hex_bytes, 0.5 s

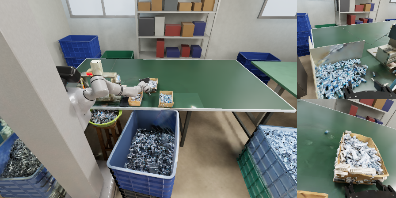R 33 843 1243, 21 63 74, 95 -30 -2, 64. L -908 697 1045, 36 59 72, 90 -2 -44, 64. Camera 876, 0 61 80, 100 0 0

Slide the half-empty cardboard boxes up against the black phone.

8578F65B08807348885A2800800800800800800000
